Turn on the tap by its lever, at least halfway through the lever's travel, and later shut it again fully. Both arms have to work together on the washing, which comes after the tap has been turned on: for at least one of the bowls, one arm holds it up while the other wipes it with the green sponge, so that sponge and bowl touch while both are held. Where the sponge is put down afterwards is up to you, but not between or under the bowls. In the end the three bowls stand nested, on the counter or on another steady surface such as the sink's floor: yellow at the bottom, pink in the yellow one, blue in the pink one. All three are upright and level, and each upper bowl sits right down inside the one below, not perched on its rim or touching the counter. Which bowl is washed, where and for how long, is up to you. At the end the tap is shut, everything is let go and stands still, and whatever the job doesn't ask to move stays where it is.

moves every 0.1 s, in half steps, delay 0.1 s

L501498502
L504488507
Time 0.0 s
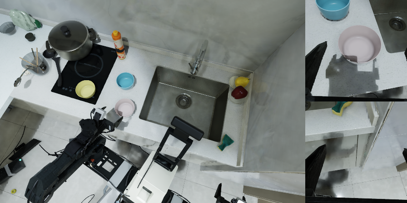C569 R589719228541550576588499453101 L449714319545542579588495452101

L511476514
L517462524500502496500
L521454534
L532448541499504494500
L539444551497502495500
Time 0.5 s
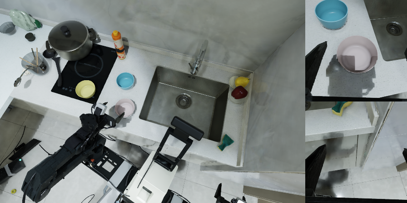C569 R589719228541550576588499453101 L452706324547541578587494451101

L548444562497504495500
L557446573497504495500
L570450579494506494500
L578460588493504497500
L587468594495504496500
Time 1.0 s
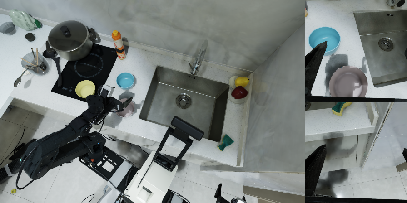C569 R589719228541550576588499453101 L465691339551538577585489449101

L596482598492504495500
L604498600492504495500
L612512600492506495500
L618528596492506495500
L623542588492506495500
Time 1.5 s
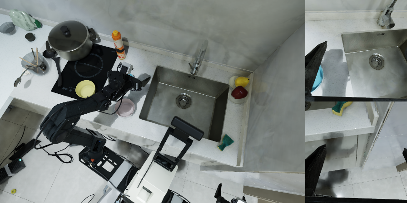C569 R589719228541550576588499453101 L490685364557536574582482446101

L624556579492504495500
L621568571493504497500
L620574560493506497500
L612580548493504497500
L604582539493504497500
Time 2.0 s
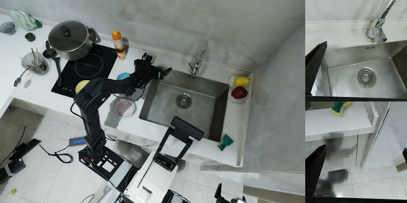C569 R589719228541550576588499453101 L515694379561534572579476444101

L595582528493504497500
L583576519493504497500
L571568512
L556556507
L541542505499502498500
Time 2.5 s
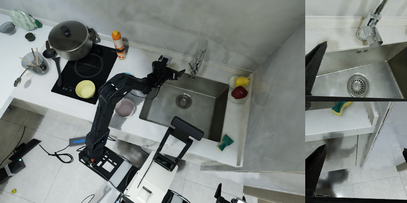C569 R589719228541550576588499453101 L534710385563535569577472443101

L524526501
L510510501
L504500500
L503492501
L501490502
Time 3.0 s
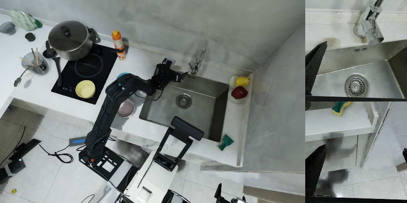C569 R589719228541550576588499453101 L538715385564536568577472443101

L501490502
L500492500
L500494500
hold
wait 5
L513506506499500498488
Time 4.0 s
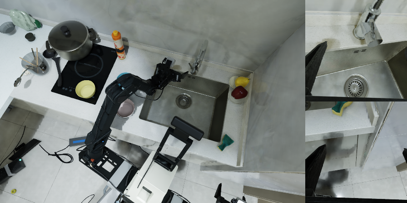C569 R589719228541550576588499453101 L538715385564535569577472443101

L523510511499500498488
L540520522500500500470
L551534525499500503476
L556540529498500504468
L555544527498500504479
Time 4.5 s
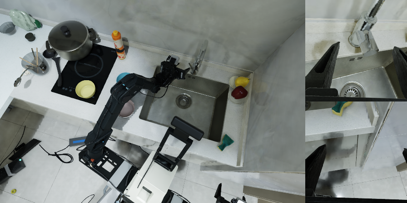C569 R589719228541550576588499453101 L547715390565533569576470442058

L549542531499500503477
L547540530499500503486
L541538529498500504489
L534534528499500503495
L523530521
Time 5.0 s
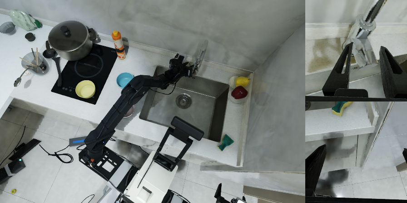C569 R589719228541550576588499453101 L557720397565533569576470443032

L514526515
L504520507499500503470
L499512506499498503470
L499506503498500501484
L503504498501502502489
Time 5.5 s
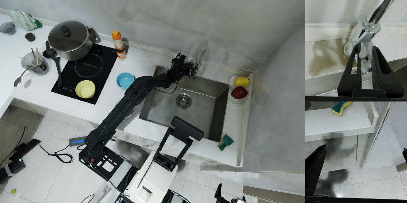C569 R589719228541550576588499453101 L559723399564534569577470444013

L503504498501502502489
L503506498501502502489
L501510483
L500514469
L501512471
L502516468499504506490
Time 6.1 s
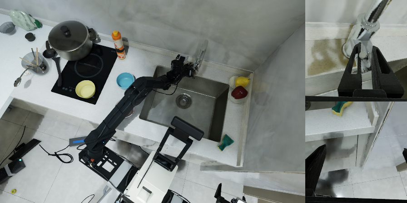C569 R589719228541550576588499453101 L558723398564532570577469444012

L503520467499504506490
L505520466497504507490
L505518471497504507490
L506520472497504507490
L508522471497506507490
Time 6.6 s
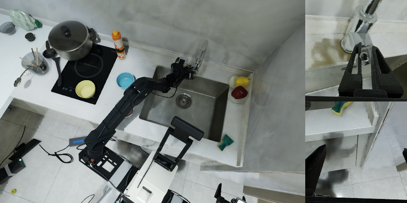C569 R589719228541550576588499453101 L558725394563531571577469445012

L509524469497506507490
L508522471497506507490
L508522471497506507490
L508524471497506507490
L509522473497506507520
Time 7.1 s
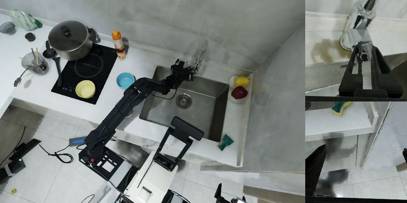C569 R589719228541550576588499453101 L558725393563531571577469445011

L509520476495506508521
L507512484498504504516
L499506498
L498506501
L498506501
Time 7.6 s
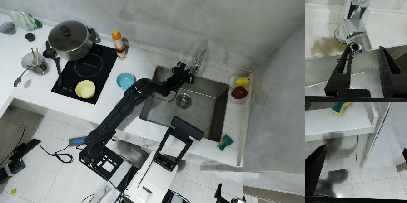C569 R589719228541550576588499453101 L559727389565534569576470443030

L498504501
hold
L498504501
hold
hold
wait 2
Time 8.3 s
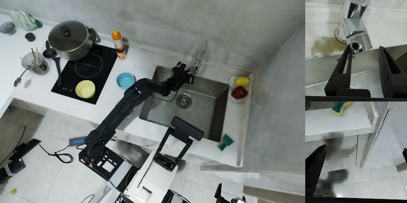C569 R589719228541550576588499453101 L559728389565534568576470443030

hold
R503492505498500501460 L489492490
R506486510497500502460 L479484478
R513476525491500505467 L463476467499502503500
R519476535485500509487 L452462464500504500500
R529478550479500511500 L445466468498508501500
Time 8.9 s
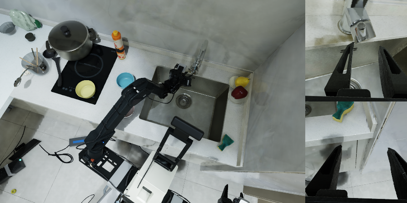C569 R590714231542549576588499452057 L554729384564537567577472442030

R532482560477500512500 L439476474499512503500
R527496547479500511500 L452482487499508503500
R533506550479502511500 L453486492499508503506
R535508561480500513500 L452490487498510504506
R536510565480500513500 L449494489499508506500
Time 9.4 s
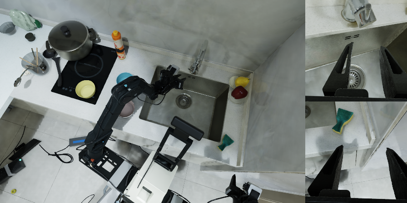C569 R597706243539557572588499452056 L542727378569541559571473435036

R523530563482500513500 L442492486499510506500
R507548564486498518500 L435492482497514507500
R489562570487492520500 L425494481498514508500
R498564565484498517500 L423490482498514508500
R494568563485500514500 L424492479498514508500
